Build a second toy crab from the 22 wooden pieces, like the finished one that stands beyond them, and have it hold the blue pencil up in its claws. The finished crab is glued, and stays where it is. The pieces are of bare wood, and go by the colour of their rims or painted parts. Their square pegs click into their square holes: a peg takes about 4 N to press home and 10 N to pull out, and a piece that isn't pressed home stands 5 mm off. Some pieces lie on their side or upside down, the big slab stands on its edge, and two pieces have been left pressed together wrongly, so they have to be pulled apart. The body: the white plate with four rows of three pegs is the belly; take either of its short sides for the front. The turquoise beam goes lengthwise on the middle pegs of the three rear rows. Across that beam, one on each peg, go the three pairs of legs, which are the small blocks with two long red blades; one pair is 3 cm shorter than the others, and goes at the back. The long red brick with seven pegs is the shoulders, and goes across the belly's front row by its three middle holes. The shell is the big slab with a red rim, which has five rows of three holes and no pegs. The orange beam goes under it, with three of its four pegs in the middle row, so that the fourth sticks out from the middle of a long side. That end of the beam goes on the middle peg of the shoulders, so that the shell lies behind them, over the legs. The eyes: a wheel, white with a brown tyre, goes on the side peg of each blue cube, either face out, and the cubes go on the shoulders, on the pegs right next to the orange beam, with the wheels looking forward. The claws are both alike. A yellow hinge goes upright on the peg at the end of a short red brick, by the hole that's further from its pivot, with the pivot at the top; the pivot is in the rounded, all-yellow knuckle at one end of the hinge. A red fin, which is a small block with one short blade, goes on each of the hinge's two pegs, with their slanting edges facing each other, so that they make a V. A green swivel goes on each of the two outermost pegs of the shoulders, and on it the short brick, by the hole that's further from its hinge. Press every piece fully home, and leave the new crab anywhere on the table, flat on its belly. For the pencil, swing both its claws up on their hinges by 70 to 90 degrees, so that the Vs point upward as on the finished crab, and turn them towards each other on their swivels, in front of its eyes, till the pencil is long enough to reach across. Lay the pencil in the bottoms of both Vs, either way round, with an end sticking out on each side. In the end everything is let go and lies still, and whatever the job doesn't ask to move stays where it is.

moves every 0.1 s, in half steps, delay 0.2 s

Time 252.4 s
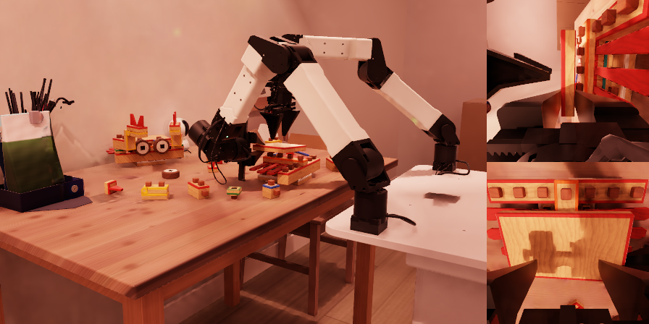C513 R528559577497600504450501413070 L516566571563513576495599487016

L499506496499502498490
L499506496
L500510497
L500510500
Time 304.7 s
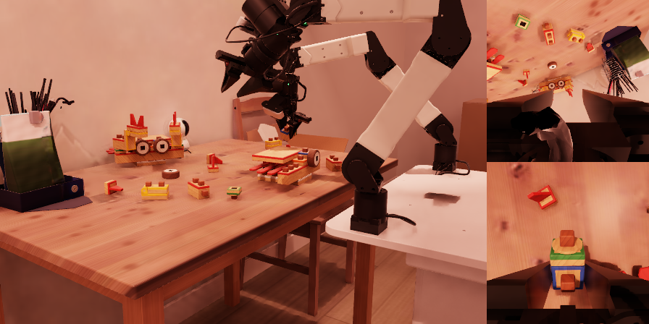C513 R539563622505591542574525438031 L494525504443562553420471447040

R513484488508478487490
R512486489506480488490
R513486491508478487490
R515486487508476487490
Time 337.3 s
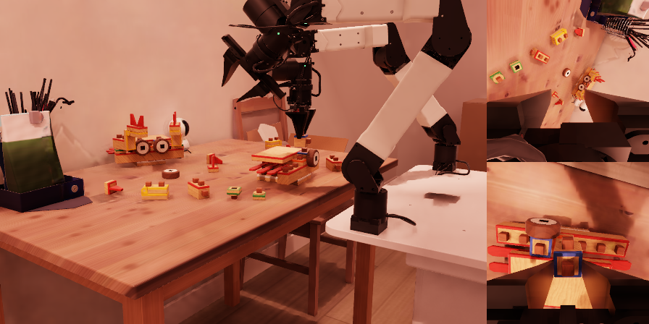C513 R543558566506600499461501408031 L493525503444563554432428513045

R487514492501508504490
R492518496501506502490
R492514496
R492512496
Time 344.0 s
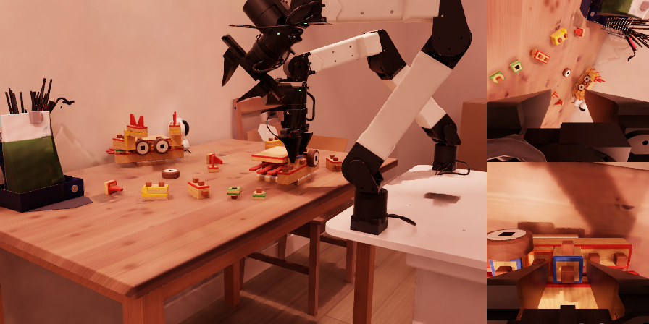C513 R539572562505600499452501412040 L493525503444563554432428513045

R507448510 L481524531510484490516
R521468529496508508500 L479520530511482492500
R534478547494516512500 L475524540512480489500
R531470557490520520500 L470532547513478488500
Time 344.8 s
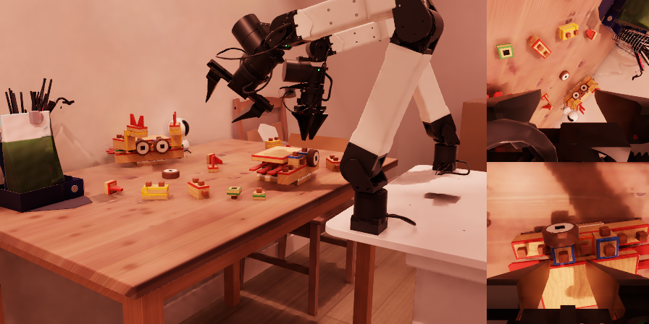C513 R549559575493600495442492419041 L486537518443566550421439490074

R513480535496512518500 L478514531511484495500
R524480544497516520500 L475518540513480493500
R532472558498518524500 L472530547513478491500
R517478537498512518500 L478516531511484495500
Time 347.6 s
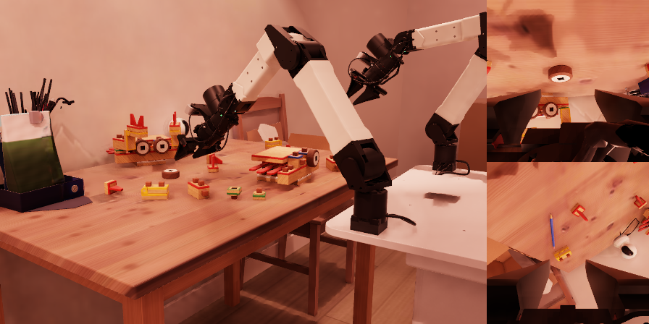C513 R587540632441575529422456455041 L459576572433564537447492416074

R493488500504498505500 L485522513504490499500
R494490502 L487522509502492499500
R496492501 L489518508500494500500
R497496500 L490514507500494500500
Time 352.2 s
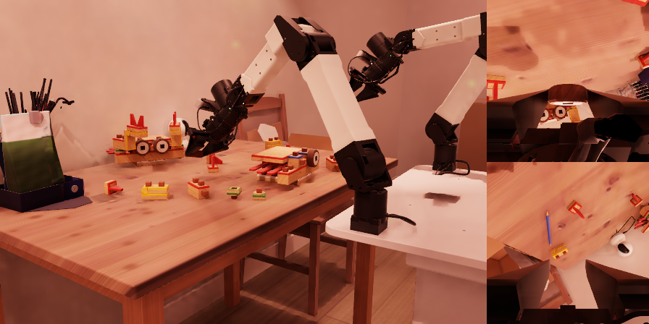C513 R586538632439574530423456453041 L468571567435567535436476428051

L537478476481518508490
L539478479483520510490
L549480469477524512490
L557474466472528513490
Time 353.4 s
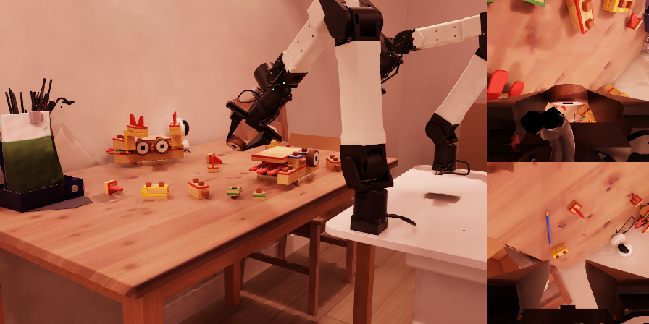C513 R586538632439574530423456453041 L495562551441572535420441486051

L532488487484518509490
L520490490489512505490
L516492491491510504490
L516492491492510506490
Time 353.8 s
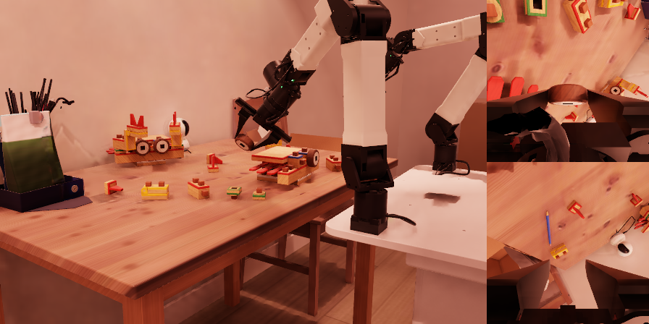C513 R586538632439574530423456453041 L500561549442573535422438500051

L519492492492510506490
L516492491494508505490
L514492492494508505490
L514492492494508505490
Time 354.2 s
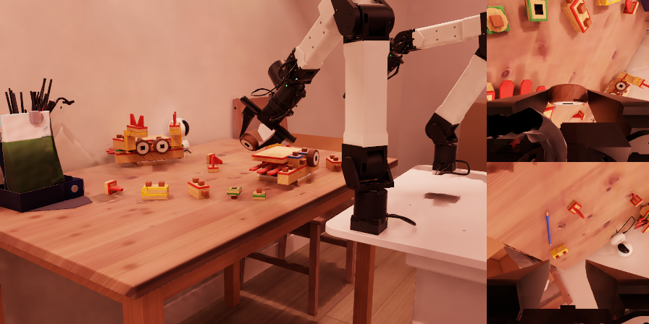C513 R586538632439574530423456453041 L503560548442574535424436509051

L513494493495508504490
L508494494
L505494496
L503494498
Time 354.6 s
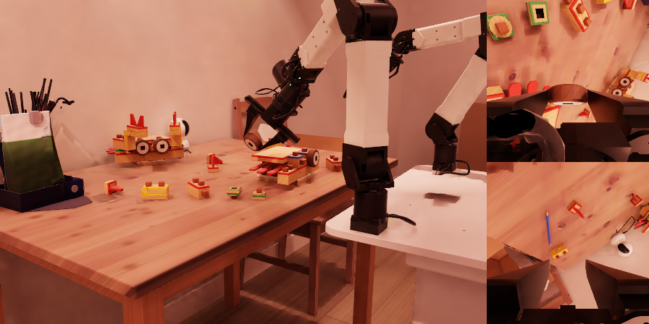C513 R586538632439574530423456453041 L505560547443574535426435516051

L502494499
L502494499
L502494499
hold
hold
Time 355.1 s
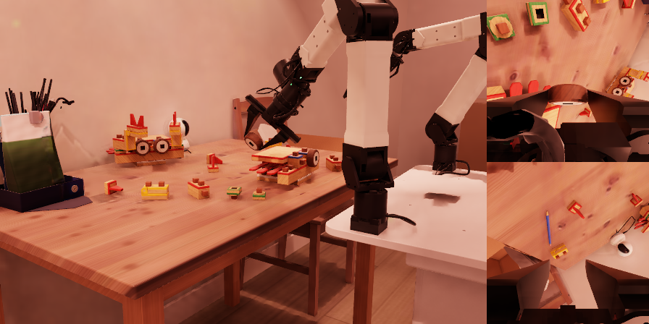C513 R586538632439574530423456453041 L506559547442574535426435516051

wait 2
L518498494489512505490
L536498489480524510490
L547500486474530512490
L547502486472532513490
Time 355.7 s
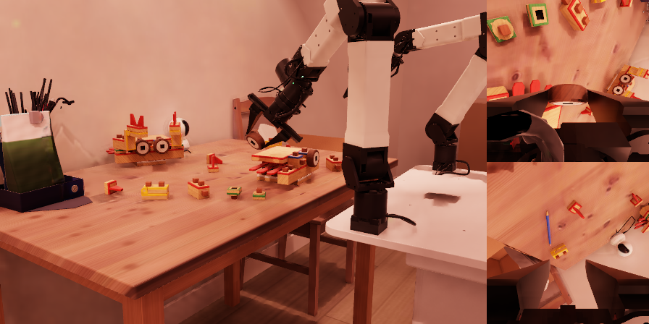C513 R586538632439574530423456453041 L508558546442574535428434522051

L545502487472532513490
L543502488472532513490
R480510480496496495460 L540504491472532513490
R462518458490492490460 L539504492474530512490
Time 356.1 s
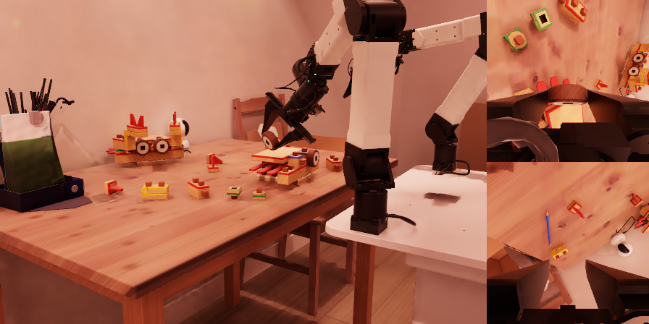C513 R586538632439574530423456453041 L517558544444575535441434546051

R470516465491496491475 L525504494481520508490
R473518466492498489495 L521504495486518508490
R464520457492496486500 L521504495484518509490
R455526448490494483500 L525506497483520507490
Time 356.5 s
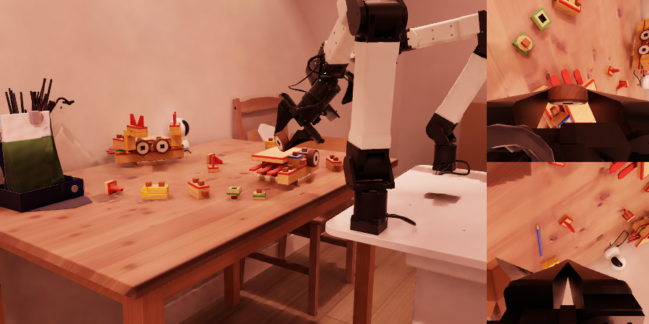C513 R580541624442578523424458451000 L523558544445576534456439565051

R474518467493500487500 L515506497486514505490
R475518469493500487500 L515506497487514507490
R465520459494496485500 L519506499486518508490
R457526447494494482500 L524508500483520507490
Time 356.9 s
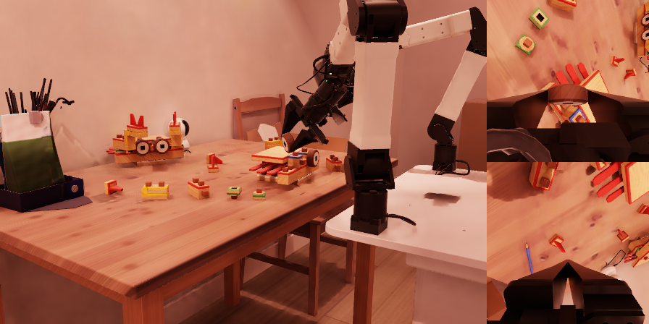C513 R572544616447583517423462449000 L527558544445577534466443574051

R475520466497498485500 L516506498486514505490
R475520469498498487500 L516506498487514507490
R466522460498496484500 L517506500486518508490
R458526449499494481500 L523510501481522508490
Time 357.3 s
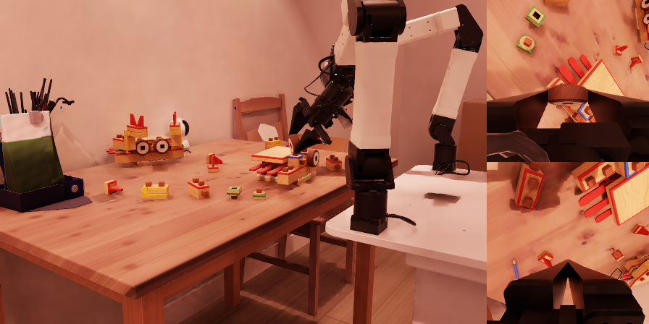C513 R565547608454588512423466446000 L530559544446577534475447581051

R474520467499498486500 L516508498486514508490
R475520469501496484500 L514508499487514507490
R466522460504494482500 L516508501486518508490
R460528448503492480500 L520510503483520507490
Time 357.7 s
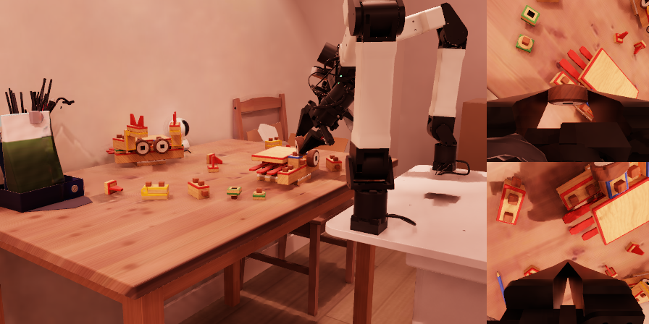C513 R557551599461592509423473443000 L534560545446577533488454588051

R477522468504498485500 L514508502487514507490
R477520472504498485500 L514508502487514507490
R469522463507494483500 L515508504484518509490
R462530451508492480500 L520512503483522510490
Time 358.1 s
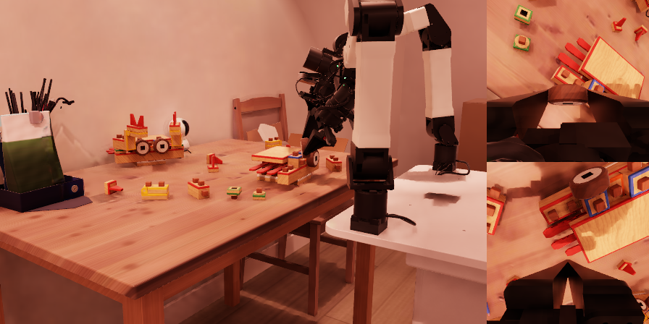C513 R550554591468594508424480438000 L537561546446578533498460592051

R479524468507496485500 L513508501487516507490
R479522471509496486500 L512510503487516507490
R467522465511494485500 L515514507484518509490
R463530453512490482500 L519516509483522510490
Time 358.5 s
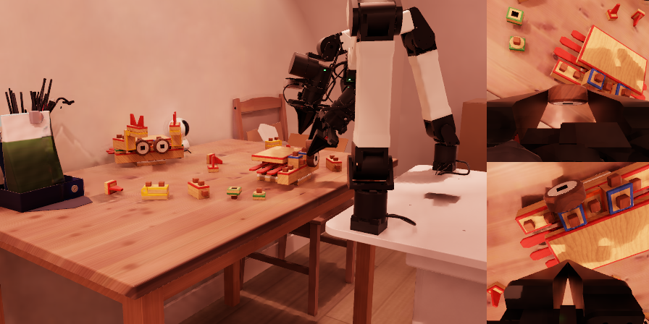C513 R542558583476596511426489433000 L540563547446578533512468594051

R484524475508494484500 L512510506487514507490
R491536484508498487500 L513514511484518509490
R484552485509498489500 L519520516479526512490
R491550487509498491500 L520532525475534516490
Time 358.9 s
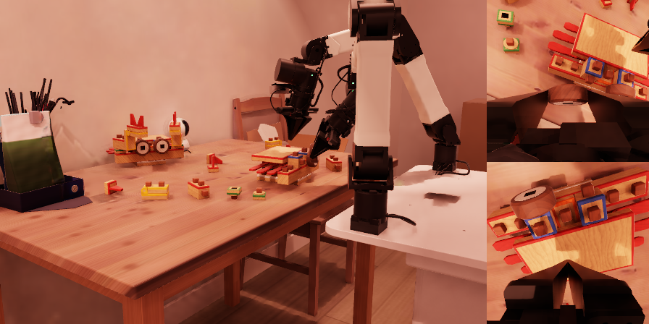C513 R535561575481597513430496429000 L543565549446578532523476594051

R500532497505500494500 L516534533475534516490
R503514508 L508522521483522510490
R506516508 L496516518490512507490
R509516509504502495500 L488516521494508505490
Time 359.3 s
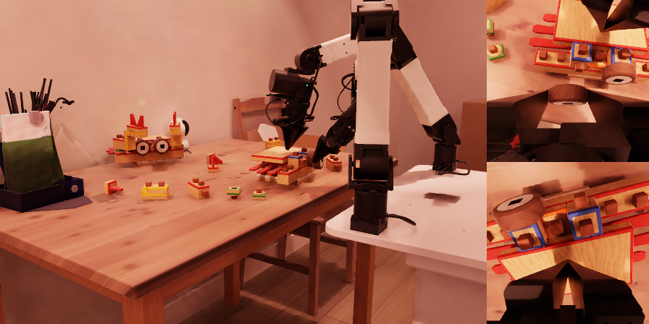C513 R534567572484598515431500427000 L547570554446578532541492591051

R510516507503502493500 L485518523494508505490
R510516507503502493500 L487516519494506502490
R510516507503502493500 L491514514494506502490
R512520506503502493500 L496510505496504501490
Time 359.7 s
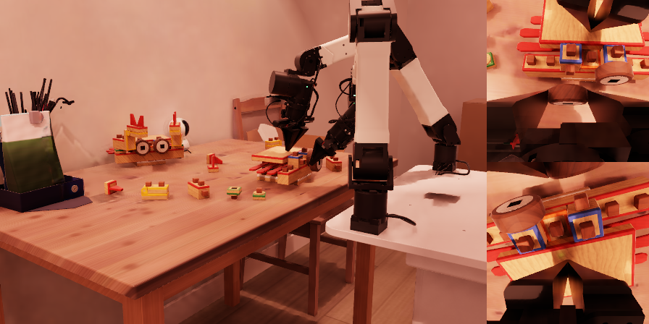C513 R534568572484598515431500427000 L545572559445577532546496588051

R512522506501502492500 L500508500
R511520505501502492500 L500506497
R514524505502502489500 L500506497
R516530505502502489500 L500506497
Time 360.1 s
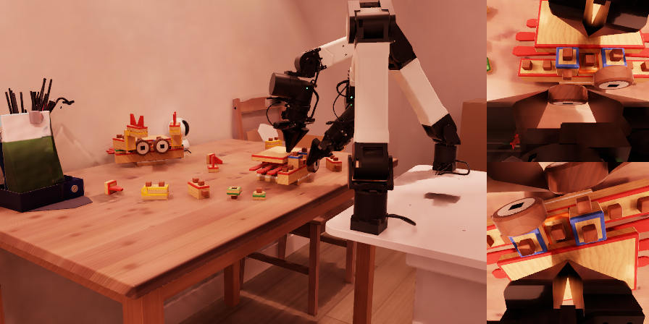C513 R534569573485598515431501427000 L544573560445577532547497588051

R516530505502502489500 L500506497
R515528504502502489500 L500504497
R515528504502502489500 L499504496
R516528505500502490500 L499502498
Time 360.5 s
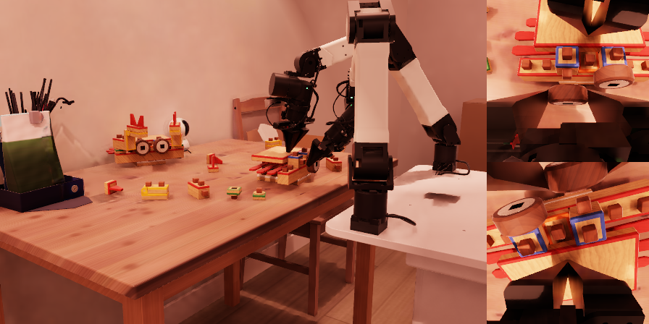C513 R534569573485598515431501427000 L544574560445577532548497588051

R516528505500502490500
R515528504502502489500
R515528504502502489500
R516528505502502489500
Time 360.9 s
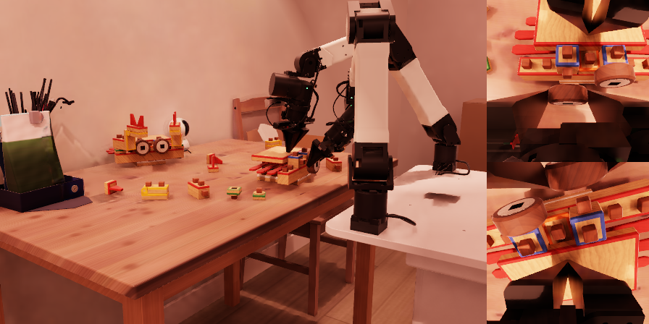C513 R534569573485598515431501427000 L544574560446578532548498588051

R516528505502502489500
R515528504500502490500
R515528504502502489500
R515528504502502489500
R516528505500502490500
R516528505500502490500
R515528504502500489500 L494498502
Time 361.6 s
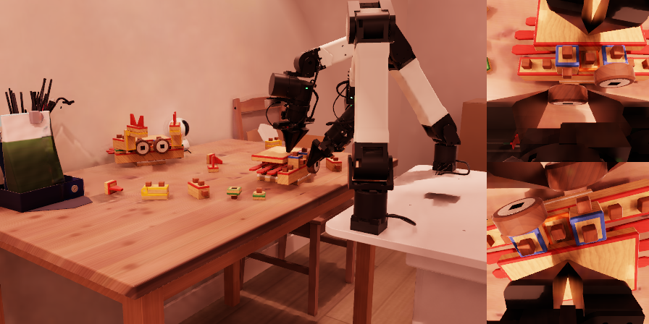C513 R534569573486598515431501428000 L544574560446578532548498588051

R515528504502500489500 L489496505
R516528505502502489500 L486494508
R516528505500502490500 L490496507
R515528504502502489500 L495500506
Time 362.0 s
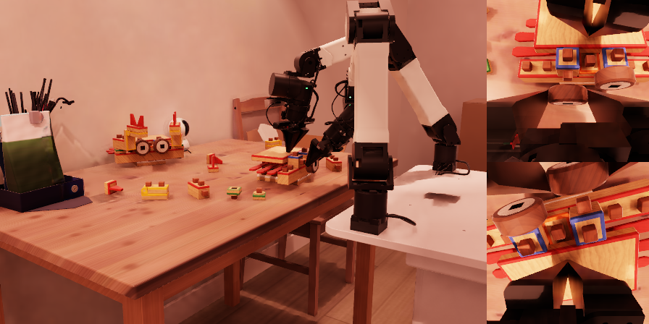C513 R534569573486598515431501428000 L543573560446578532548498588051

R515528504502500489500 L496500505
R516528505502502489500 L496500505
R515528504500502490500 L496500505
R515528504500500490500 L498500504
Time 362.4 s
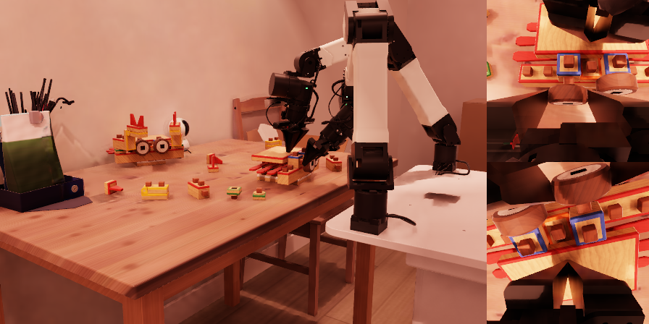C513 R534569573486598515431501428000 L542573561446578531548498588051

R515528504502500489500 L498498504
R515528504502502489500 L495498504
R516528505500502490500 L495500504
R516528505500502490500 L496500505
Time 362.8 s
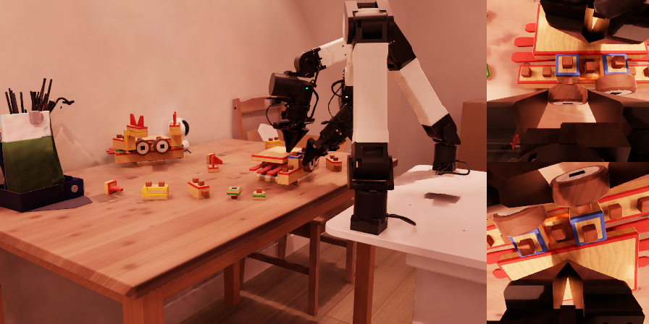C513 R534569573486598515431501428000 L541573561446578531548498588051

R515528504502500489500 L498500504
R515528504502500489500
R516528505502502489500
R516528505502502489500
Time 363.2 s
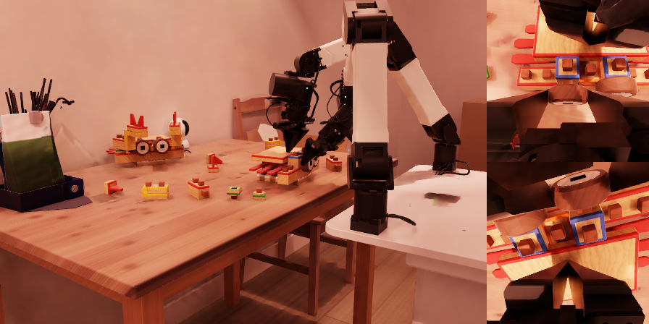C513 R534569573486598515431501428000 L541573562446578532548498588051

R515528504502502489500
R516528505502502489500
R516528505502500489500
R515528504500500490500
R515528504500502490500
R515528504502502489500
R515528504502502489500
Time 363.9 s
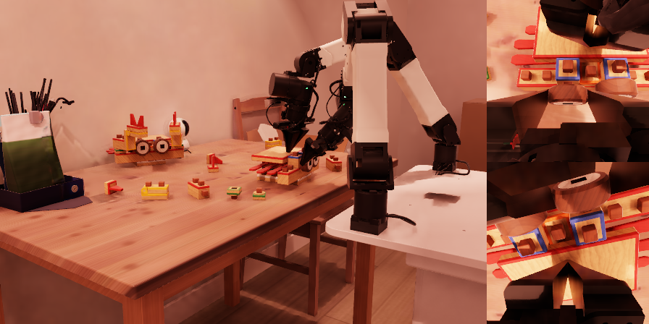C513 R534569573485598515431501428000 L540573562446578532548498588051

R516528505502502489500
R516528505500500490500
R521528502501500487500 L489496505501498502490
R524530500499500486500 L478492511504496505490
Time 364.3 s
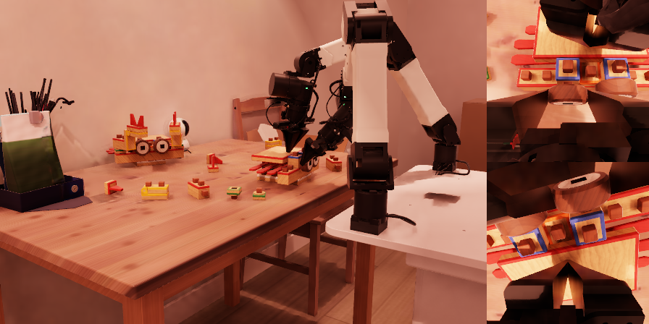C513 R534569573486598515431501428000 L540573562446578532548498588051

R528530497498500484500 L475488513505496506490
R529528496498500484500 L472486516507496507490
R530528498500500483500 L473486514507496507490
R529528496500498483500 L480486510506496505490
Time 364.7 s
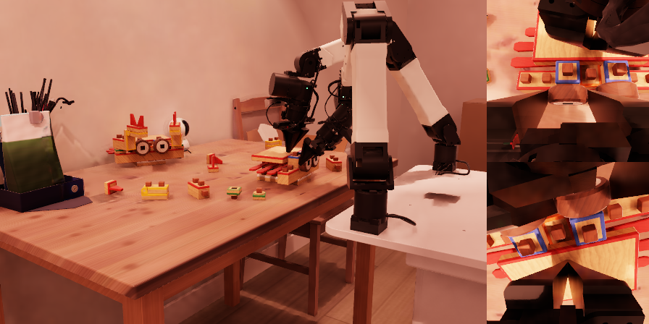C513 R534569573485598515431501428000 L539573563445578531548498588051

R524528500499500486500 L490490507505496504490
R520526500501500487500 L495494504504498502490
R517526503500500490500 L500496503501498502490
R514524505500502490500 L504498499500500500490
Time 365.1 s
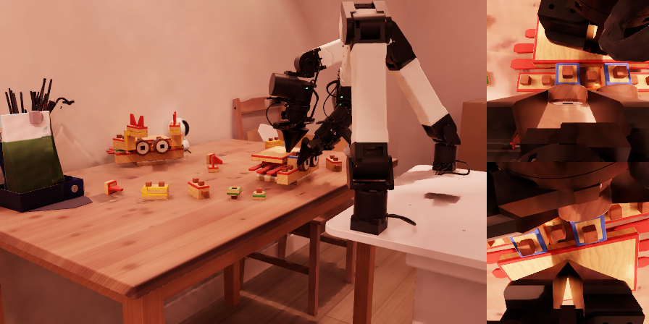C513 R534569573485598516431501428000 L538573563446578532548499587051

R511524505501502492500 L506500498
R514524505501502492500 L508500497
R515524504500500490500 L513500493
R515526504500500490500 L513500493
R515526504500502490500 L511500495
R515526504500502490500 L511500495
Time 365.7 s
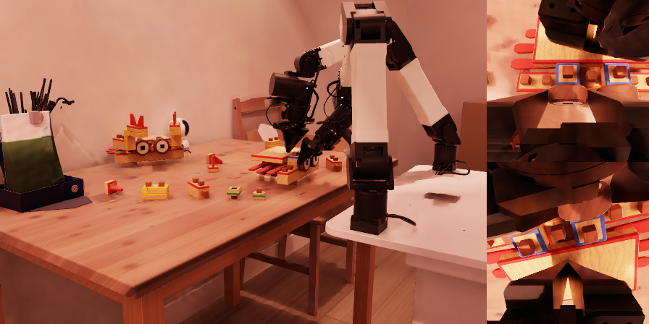C513 R534569573485598516431501428000 L538573563445577532548498588051

R514524505500502490500 L511500495
R514524505500500490500 L511500495
R515526504502500489500 L509500496
R514524505501502492500 L508498497
R514522505501502492500 L506500495
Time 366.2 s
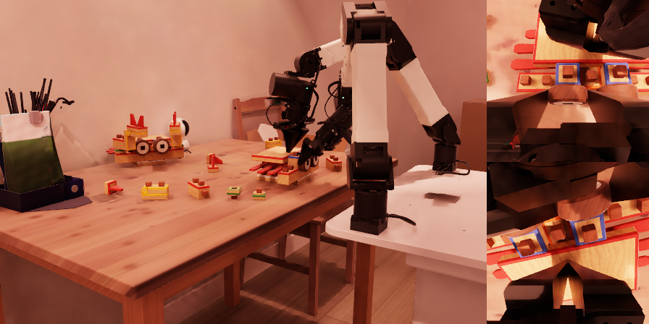C513 R534569572485598515431501428000 L539573563444577532547498588051

R512522506501502492500 L505500496
R512524506501502492500 L505500496
R510524507501502492500 L503500498
R510522507501502492500
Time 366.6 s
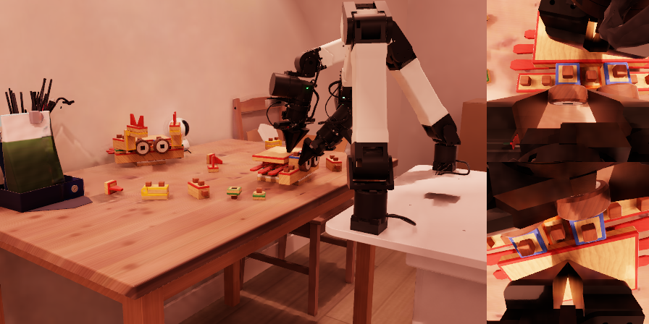C513 R535569572486598515431501427000 L539573563445577532548498588051

R510522507503502493500
R509522509503502493500
R509524509504502492500
R509522509504502492500
R509522509503502493500
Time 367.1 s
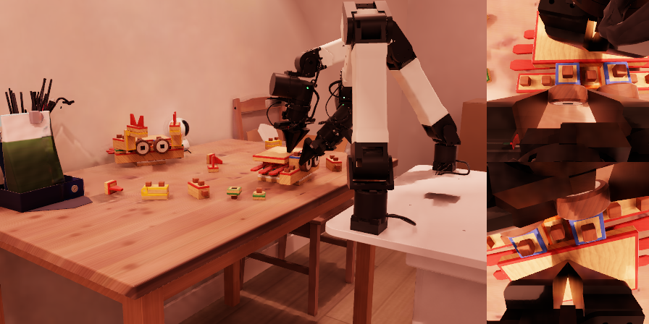C513 R535569572486598514431501427000 L539573562445577532548498588051

R509522509503502493500
R509522509503502493500
R504514509504502495500 L500500500499500498514
R500506510503502498500 L500500500499500498511
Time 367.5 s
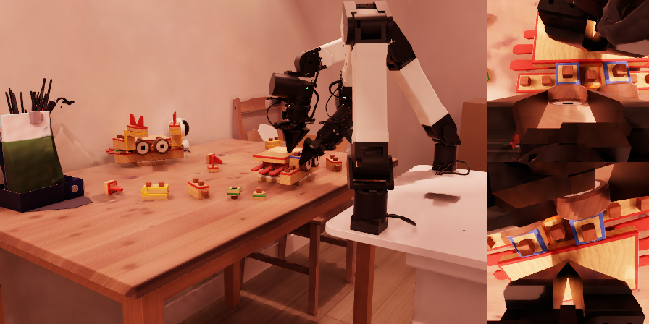C513 R535569572486598514431501427000 L539573562445577532548498588051

R498500511503502500500 L515478489502500499506
R495492511504502505500 L520454483504496502500
R494492512504502505500 L518458484
R495494511 L499470464506486495500
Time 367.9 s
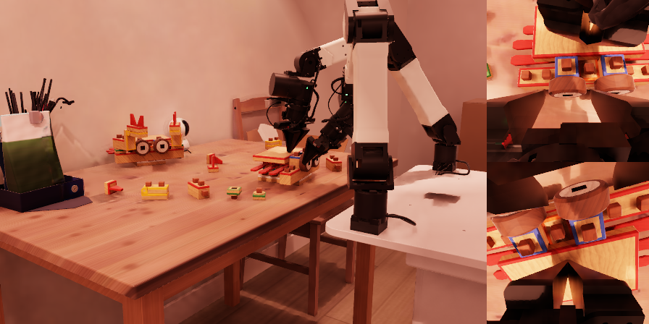C513 R535569572486598514431501427000 L544569560448579532550498587061

R499496508 L486472443512474489500
R500496507 L487476455512478489500
R500494507 L481480457512474486500
R499496506 L474478450516470481500
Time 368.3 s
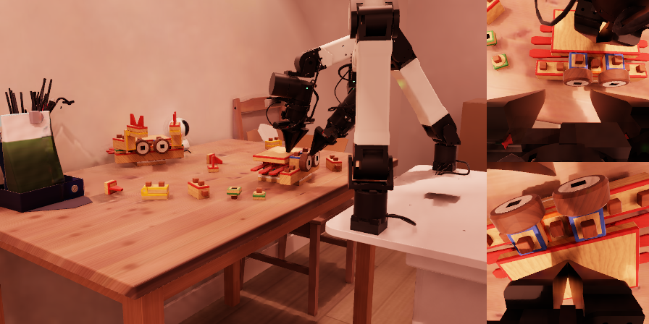C513 R534569573485598515431500428000 L545564553449580531543493590061

R501496504 L466470443519464479500
L466470446522464479500
L465472449522464479500
L463472453523466481500
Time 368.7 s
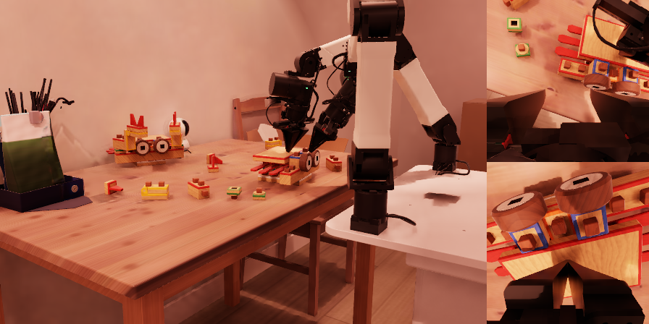C513 R534569573485598516431501428000 L541559542453583530525480595061

L462470454523466481500
L462468454524466482500
L461468457524466482500
L460468458524466482500
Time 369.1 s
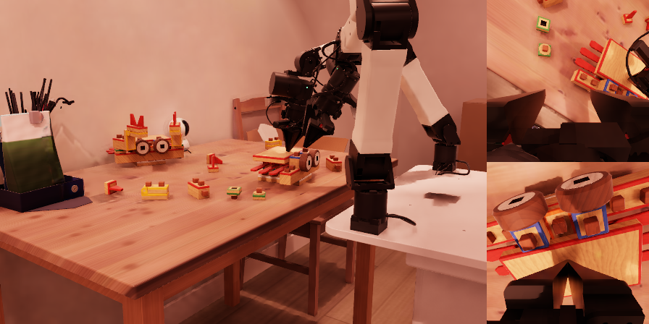C513 R534569573485598516431501428000 L535553531457585532501465594061

R498472494 L456468460525466484500
R498444487501496502500 L455466461527466486500
R493448463505484506500 L454466464528468487500
R491464440507472510500 L454464467529470486500
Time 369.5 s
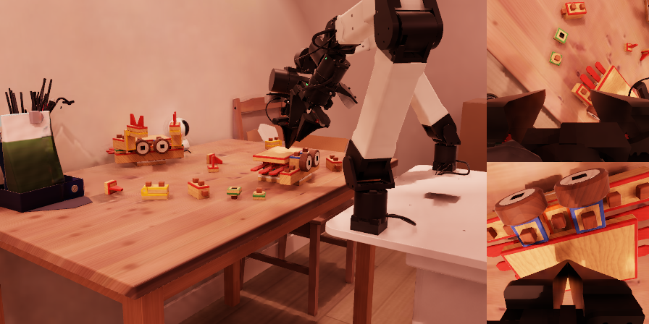C513 R533565573484597516431500428000 L527547521459584536476453585061

R490482453504478509500 L470476482520480493500
R485492452504478512540 L468474483521480495500
R478496442506474515540 L454466474527474493500
R484498450505478511540 L463472483521480495500
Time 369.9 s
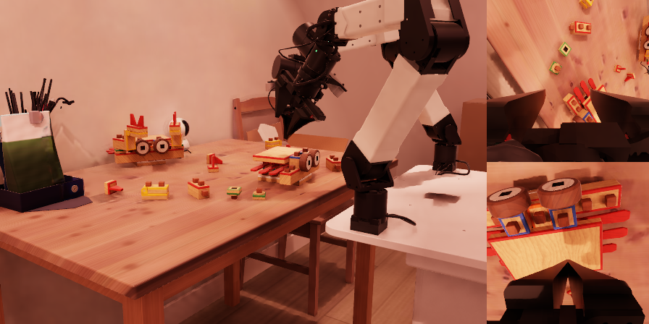C513 R532558565475595517441499419011 L520542514459582541458444571061

R483504446505478514523 L463470490522482496500
R479512444507474517509 L452462481526476496500
R482510448505478514500 L459466488522482499500
R480512445505478514500 L459466490523484501500
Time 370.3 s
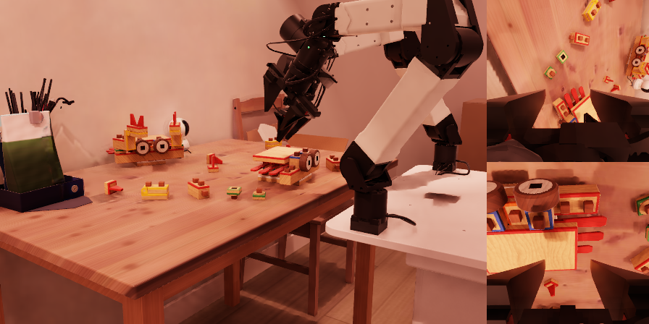C513 R529560555465592516455499411053 L513538508457579545444438555061

R476520443506476515500 L449462485526478498500
R481520447505478514500 L455464488523480501500
R482530444505478514500 L454466491523482501500
R478536442506478515500 L447462489526480501500
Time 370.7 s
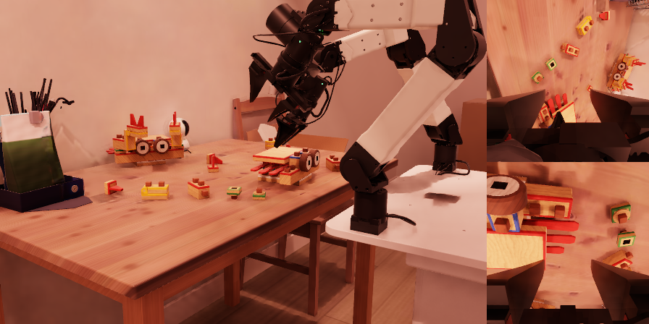C513 R527562546456589514467498406053 L508534505454574548437434542061

R481538442505478514500 L447462491524480502500
R483540446505480514500 L450466499522482504500
R482540454505484514500 L450470502518484504500
R484540457504484512500 L452470502516486505500
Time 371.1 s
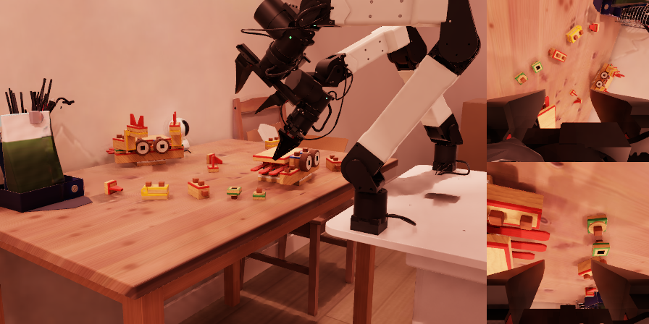C513 R524569536446584510481500402053 L500529503449569552432431524061

R487532462501486509500 L460472502515488504500
R490520475500492507500 L471478501511492505500
R492520481501494504500 L481484501506494505500
R492524486501494504500 L487486499504496505500
